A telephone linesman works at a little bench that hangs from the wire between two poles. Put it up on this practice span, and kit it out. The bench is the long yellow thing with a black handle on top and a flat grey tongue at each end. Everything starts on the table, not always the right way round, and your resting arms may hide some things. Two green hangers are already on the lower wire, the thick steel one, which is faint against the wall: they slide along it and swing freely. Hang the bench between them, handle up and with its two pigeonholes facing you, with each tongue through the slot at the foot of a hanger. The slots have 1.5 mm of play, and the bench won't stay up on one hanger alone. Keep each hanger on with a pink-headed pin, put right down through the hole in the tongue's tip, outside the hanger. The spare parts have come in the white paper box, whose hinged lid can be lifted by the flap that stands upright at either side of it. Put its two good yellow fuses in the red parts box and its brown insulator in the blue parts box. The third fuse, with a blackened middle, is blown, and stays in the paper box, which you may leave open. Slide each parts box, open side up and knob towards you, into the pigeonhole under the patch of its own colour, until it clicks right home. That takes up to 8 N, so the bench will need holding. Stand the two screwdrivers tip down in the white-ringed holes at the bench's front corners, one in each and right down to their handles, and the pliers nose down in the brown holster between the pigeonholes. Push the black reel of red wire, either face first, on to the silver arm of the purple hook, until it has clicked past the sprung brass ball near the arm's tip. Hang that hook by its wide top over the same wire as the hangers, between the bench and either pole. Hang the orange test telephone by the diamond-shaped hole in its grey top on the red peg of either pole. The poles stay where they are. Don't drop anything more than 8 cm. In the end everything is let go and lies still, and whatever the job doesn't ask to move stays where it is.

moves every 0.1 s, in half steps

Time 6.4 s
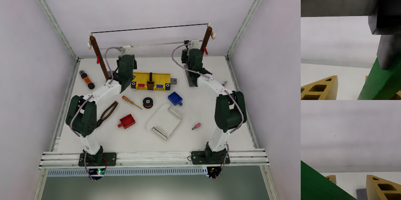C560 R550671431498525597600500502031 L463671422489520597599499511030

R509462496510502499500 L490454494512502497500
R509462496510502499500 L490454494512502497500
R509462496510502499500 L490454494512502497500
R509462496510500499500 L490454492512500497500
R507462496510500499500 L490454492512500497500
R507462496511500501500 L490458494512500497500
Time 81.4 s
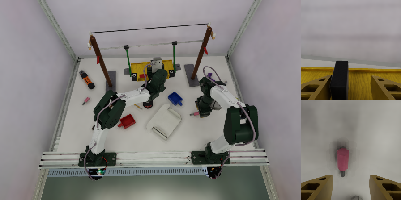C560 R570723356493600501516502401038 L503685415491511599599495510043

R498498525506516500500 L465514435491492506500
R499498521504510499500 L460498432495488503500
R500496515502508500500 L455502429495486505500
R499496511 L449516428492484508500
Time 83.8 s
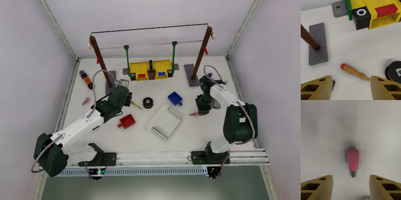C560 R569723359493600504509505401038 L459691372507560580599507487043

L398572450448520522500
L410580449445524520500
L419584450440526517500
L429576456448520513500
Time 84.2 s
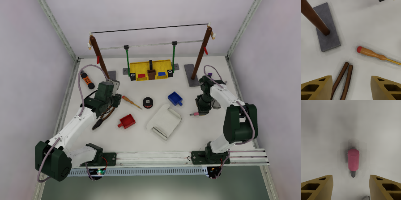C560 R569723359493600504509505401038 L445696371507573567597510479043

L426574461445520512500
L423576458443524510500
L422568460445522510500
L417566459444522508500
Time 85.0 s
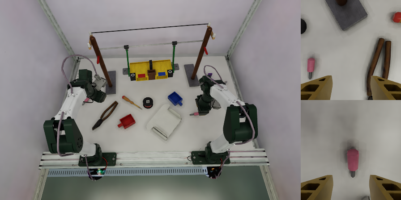C560 R569723359493600504509504401038 L421707377506592538591510460043

L421554456441518505500
L419554457439518503500
L420554454436518502500
L422550452436516502500
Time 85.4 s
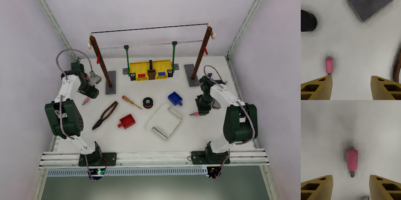C560 R569723359493600504509504401038 L409711384505597524587508451043

L426550451437516504500
L434548445437518504500
L444546442438516501500
L457540430444512500500
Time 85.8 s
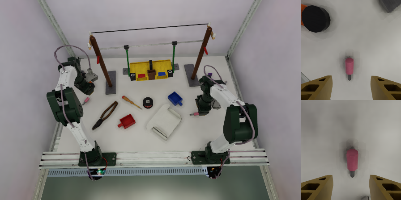C560 R569723358493600504509504401038 L399715391501599511582505443043

L471538427454506499500
L479536427462500497500
L483536434468498498500
L483540440472496497500
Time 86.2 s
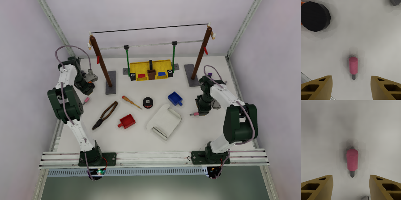C560 R569723358493600504509504401038 L398717391500600508580504440043

L482540445474494496500
L482542447475494498500
L482546447474494496500
L482550447474494496500
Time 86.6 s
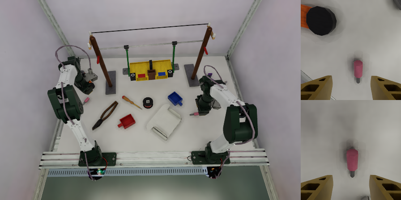C560 R569723358493600504509504401038 L397717394499599511580507440043

L483548440472494497500
L484544436470494497500
L487542431470494495500
L487542427468494496500
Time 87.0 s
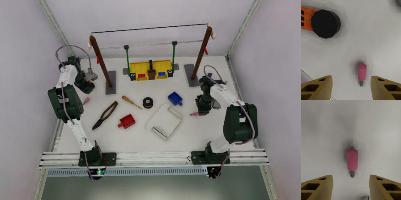C560 R569723358493600504509504401038 L397718395498599512579509440043

L487542427467494494500
L489542424467494494500
L489544424467494494500
L487542425467494494500
L489544424466494494500
L489544424466494494500
L489544424467494494500
L489542424467494494500
L489542424467494494500
L489542424467494494500
L489542424466494494500
L489542424466494494500
L489542424467494494500
L487542427467494494500
L487542427467494494500
L487542425467494494500
L487542425467492494500
L487542425467492494500
L487542425467492494500
L489542424467492494500
L489542424468492496500
L491536432470494495500
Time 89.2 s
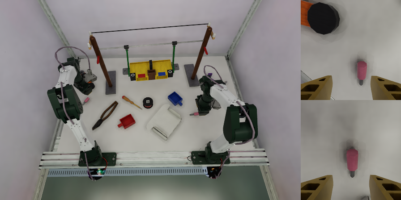C560 R569723358493600504509504401038 L396719393498599511580508441043

L497532439472496495500
L499530440472496495500
L499528440472496495500
L499528440474496494500
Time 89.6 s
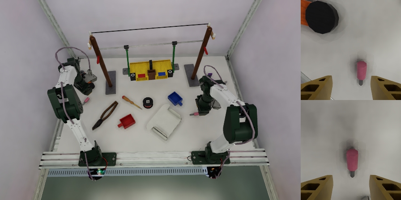C560 R569723358493600504509504401038 L395720393498599510580507441043

L499526440474496494500
L499526440474496494500
R499522490498496499500 L497526441474496494500
R497540480495494495500 L499526440474496494500
R497554474493494496500 L499526440474496494500
R498550478495494495500 L497526441474496494500
R502544493501496496500 L497526441474496494500
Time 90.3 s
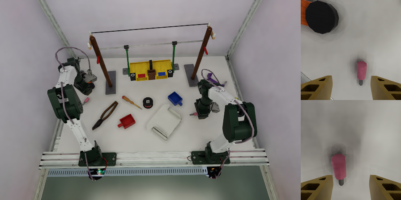C560 R569728355494600498511499401038 L395720393498599510580507441043

R503538503503496497500 L497526441474496494500
R503540503503498497500 L497526441474496494500
R502534501503498497500 L497526441474496494500
R503526505505498497500 L500524442474496494500
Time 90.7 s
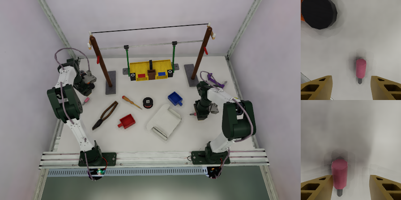C560 R569732355494600498511499401038 L394721391499600507581505442043

R503522512507496496500 L504520451478498495500
R502522516510496498500 L508510467485500498500
R502524516510498498500 L508504475489500499500
R502522514507498496500 L507500478491500498500
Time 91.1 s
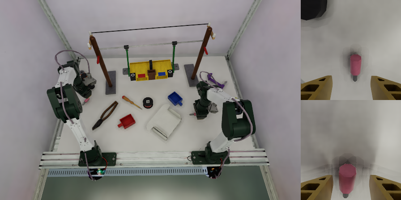C560 R569734357494600501511502401038 L394723389500600503581502442043

R502520510505498497500 L507500480491500498500
R503516505505498497500 L507500480491500498500
R503512503505496497500 L507500480491500498500
R504512501503496497500 L507500480491500498500
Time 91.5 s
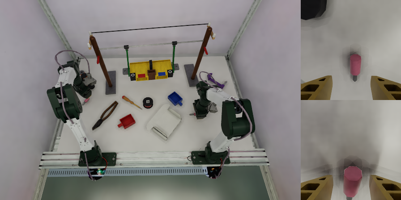C560 R568734358494600502511503401038 L394723388500600502581502442043

R504512499 L507500480491500498500
R504512499 L506500482491500498500
R504512499 L505498488
R504512499 L504498493
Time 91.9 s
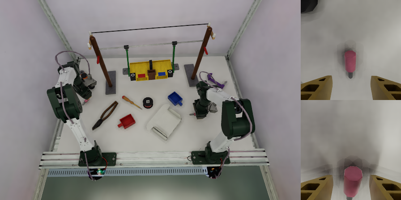C560 R568735358494600502511503401038 L395723386500600499581499442043

R504512499 L503498497
R504510499
R504508499
R504504501
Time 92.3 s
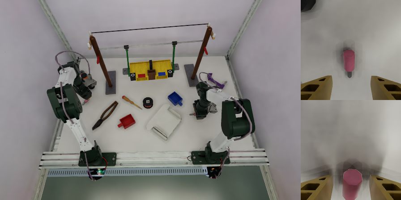C560 R568736358493600503512504401038 L395723386500600498581499442043

R504502499
R504502499
R504502499
R504502499
R504502499
R504502499
R504502499
R504502499
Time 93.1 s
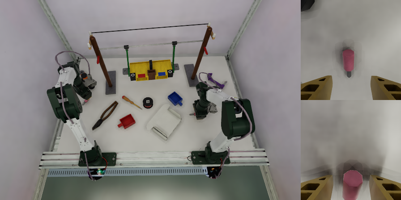C560 R569736358494600503512504401038 L395723386501600498581498442043

hold
hold
hold
hold
hold
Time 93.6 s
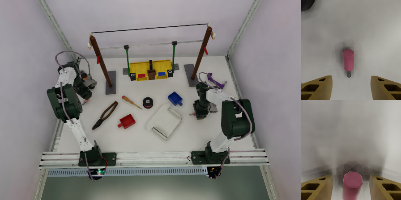C560 R569736358495600503513504401038 L395723386501600498581498442043

R500500498500502500462
R500500498500502500462
R500500500500502500483
R500498500500502500485
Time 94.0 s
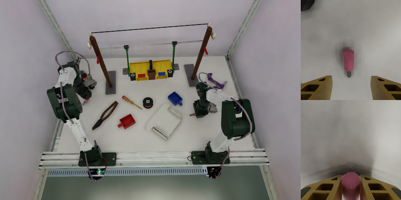C560 R569736358495600503513504401016 L395723386501600498581498442043

R498498500500502500485
R500498500500502500485
R498450507506498499490
R497400511510496499490
R493378531524486496490
R490372548536478495490
R489408538536468489490
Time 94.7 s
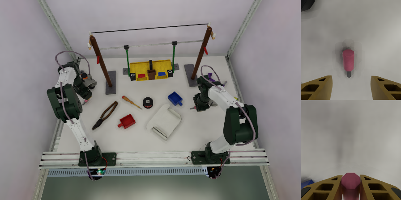C560 R567722364496599516520516403016 L395723386501600498581498442043

R490436527531462484490
R491448529533460483490
R491448539539460484490
R492446550544460485490
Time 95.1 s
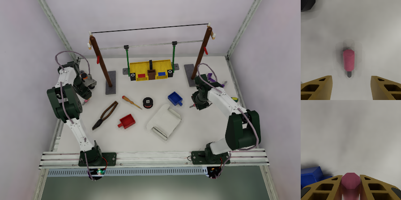C560 R565717367499596526541524412016 L395723386501600498581498442043

R490442556546462484490
R487438561548462486490
R485434564550460485490
R485432564552460487490
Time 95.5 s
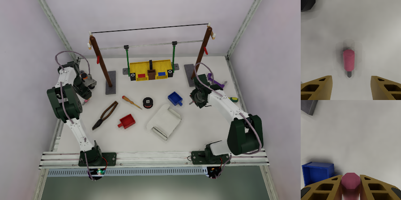C560 R563712373499591542559534427016 L395723386501600498581498442043

R484426566552460487490
R478424568553458491490
R472420569554458492490
R476418568556458492490
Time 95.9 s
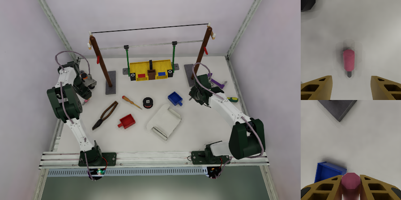C560 R561708379495583556574540447016 L395723386500600498581498442043

R480414567556458494490
R478410568558456493490
R474406567558456493490
R472408567558454493490
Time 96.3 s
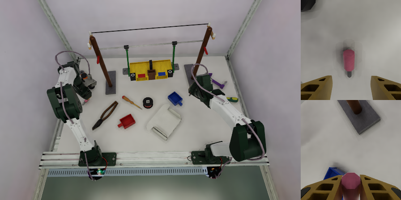C560 R559703386489573567586541469016 L395723386500600498581498442043

R469412566556452494490
R469416566556452494490
R467420566554452492490
R465420565556450492490
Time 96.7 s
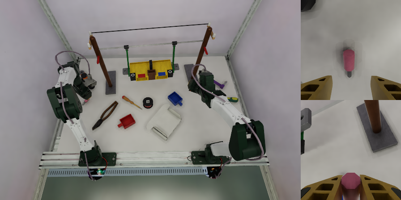C560 R557698392479562575592539494016 L395723386500600498581498442043

R466418562556450492490
R466398562560450491490
R466378562564452492490
R464374563566450491490
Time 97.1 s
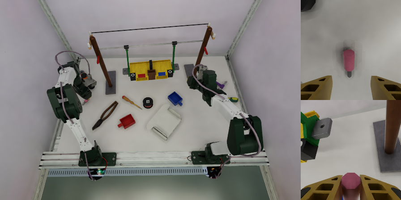C560 R554694399467552579593532518016 L395723386500600498581498442043

R464368563568450491490
R464366561570448490490
R465368556569446488490
R465376550565446489490
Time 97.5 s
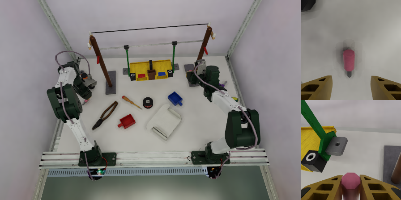C560 R552688406454540579589522541016 L395723386500600498581498442043

R467384541561448489490
R471394530554456492490
R472412521546462494490
R475426515538468496490
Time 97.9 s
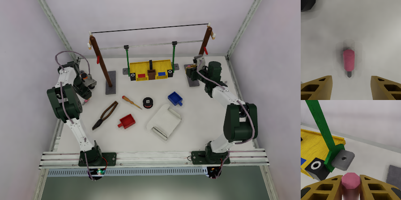C560 R549685410442533575581512557016 L395723386500600498581498442043

R479434514532472498490
R481438515531476498490
R484438517531476498490
R487438516529480501490
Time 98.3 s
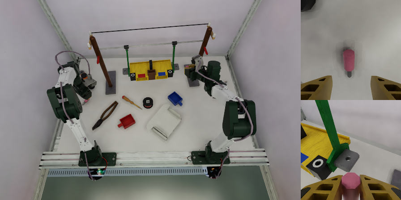C560 R547686411438533571577509564016 L395723386500600498581498442043

R491434513527484501490
R492430510528486503490
R492426510528488503490
R494428510526488504490
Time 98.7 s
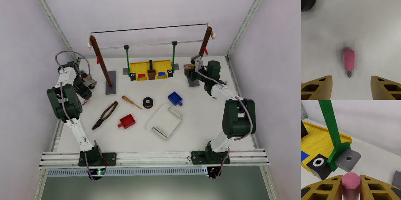C560 R546687411436533569575507566016 L395723386500600498581498442043

R495430512526490506490
R495430512526490506490
R497432511524490506490
R496432509524490504490
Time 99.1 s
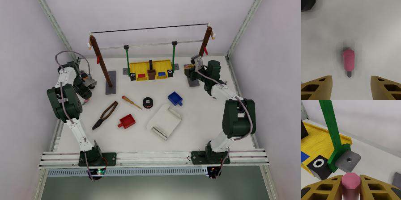C560 R546686411436533570575506566016 L395723386500600498581498442043

R496434509524490504490
R494434510524490504490
R494434510524490504490
R494434510524490504490
R496434509524490504490
R494434510522490505490
R494434510522490505490
R494434510522490505490
R496436509522490505490
R496436509522490505490
R496444507520492505490
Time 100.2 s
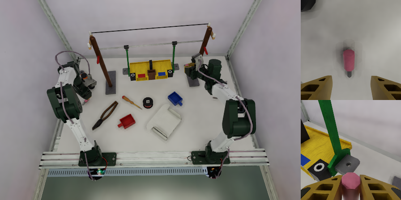C560 R546683412435530570574505567016 L395723386500600498581498442043

R495454505517494504490
R495456505517494504490
R495458503516494504490
R495458503516494504490
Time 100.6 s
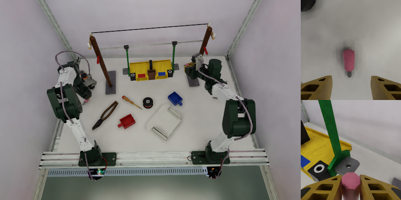C560 R546683412435530570574505567016 L395723386500600498581498442043

R497460503516494504490
R497460503516494504490
R497460503516494504490
R497462503513494503490
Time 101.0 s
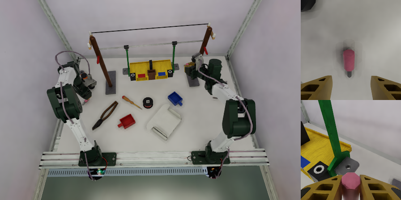C560 R546682412435529570574504567016 L395723386500600498581498442043

R497462503513494503490
R497462503513494503490
R497462503513494503490
R497462503513494503490
R497462503513494503490
R497464503513494503490
R499470502511496503490
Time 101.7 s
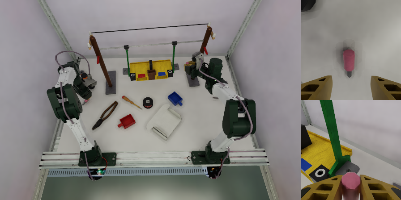C560 R546680412433526570573503569016 L395723386500600498581498442043

R498482500507498502490
R498488500
R500490500
R500492500
R500492500
R500492500
R476488519502502501490
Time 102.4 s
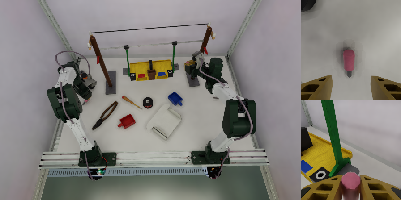C560 R546679412433525570572502569016 L395723386500600498581498442043

R454486537501504504490
R458488536501506504490
R455496541500508502490
R465500542500510500490
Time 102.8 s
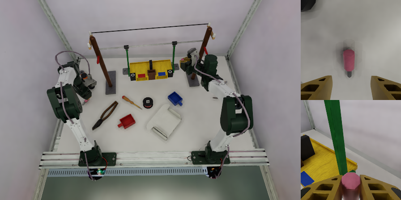C560 R538677417431523568570501571016 L395723386500600498581498442043

R474496544500512500490
R476500535500510500490
R482502527500508502490
R489516521498508500490
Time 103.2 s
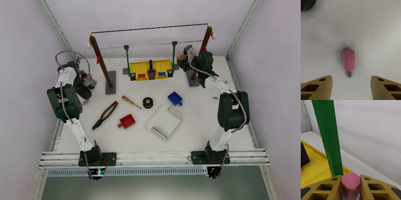C560 R535676421431522569571499571016 L395723386500600498581498442043

R495526514496508501490
R498528509494508501490
R498528507494508501490
R499534504494508500490
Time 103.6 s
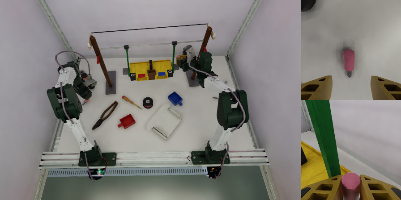C560 R534677422432522570571499570016 L395723386500600498581498442043

R499540502492508500490
R498540500492506500490
R497538503494506501490
R498536507496506501490
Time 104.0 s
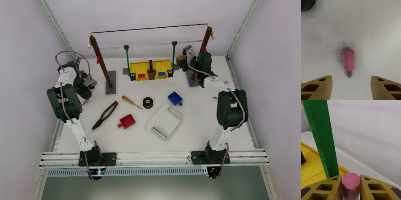C560 R534678423432521570571498570016 L395723386500600498581498442043

R498534507496506501490
R499532502494506501490
R498530500494506500490
R498528499492506500490
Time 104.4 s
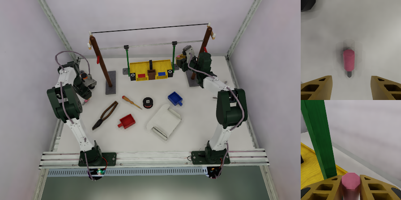C560 R534678424432520570571498570016 L395723386500600498581498442043

R498530499492506500490
R498530499492506500490
R498530499492506500490
R498530499492506500490
R498530499492506500490
R500528498492506500490
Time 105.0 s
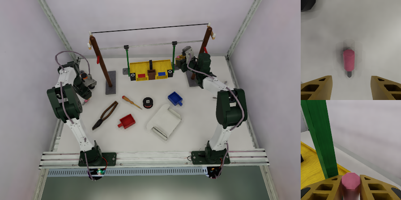C560 R534680423432522570572499569016 L395723386500600498581498442043

R502522500494504501490
R502512501
R502506501
R502502501
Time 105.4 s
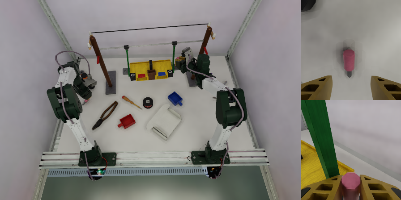C560 R534682423433523571573500569016 L395723386500600498581498442043

R502502501
R502504501
R502504501
R502504501
R502504501
R502504501
R502504501
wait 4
R502508500
